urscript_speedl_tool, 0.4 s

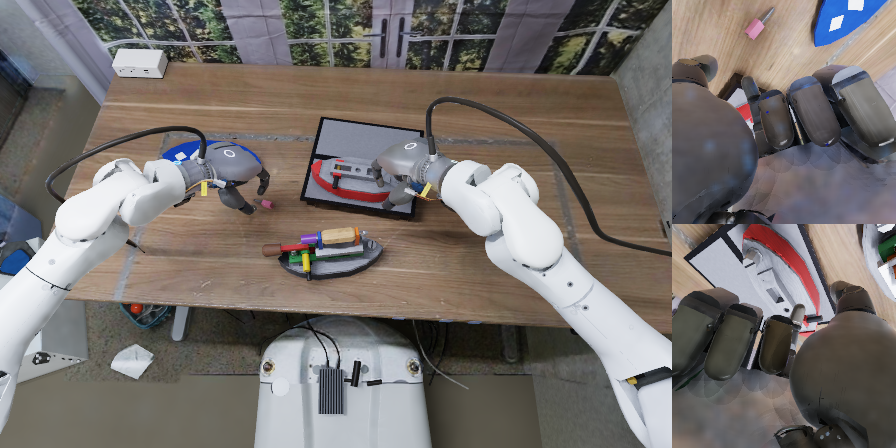R 87 676 381, -3 100 -1, 11 -1 -99, 32, tips -68 -143 227, -67 -187 228, -31 -144 132, -12 -150 119, 3 -158 114. L -181 720 395, -2 100 -3, 28 4 96, 27, tips -67 146 221, -65 182 222, -29 146 128, -12 151 120, 5 160 111. Camera 855, -1 91 42, 100 2 0

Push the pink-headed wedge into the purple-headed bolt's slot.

speedl(in_tool([-0.001, 0.000, -0.001, 0.00, 0.00, 0.00]), a=5) # right
rq_move(173) # right
set_thumb([0.000, 0.000, 0.000]) # right
set_index([0.000, 0.000, 0.000]) # right
set_middle([0.000, 0.000, 0.000]) # right
set_ring([0.000, 0.000, 0.000]) # right
set_little([0.000, 0.000, 0.000]) # right
speedl(in_tool([-0.016, 0.105, 0.121, 0.19, 0.88, 0.17]), a=5) # left
rq_move(174) # left
set_thumb([0.000, 0.000, 0.000]) # left
set_index([0.000, 0.000, 0.000]) # left
set_middle([0.000, 0.000, 0.000]) # left
set_ring([0.000, 0.000, 0.000]) # left
set_little([0.000, 0.000, 0.000]) # left
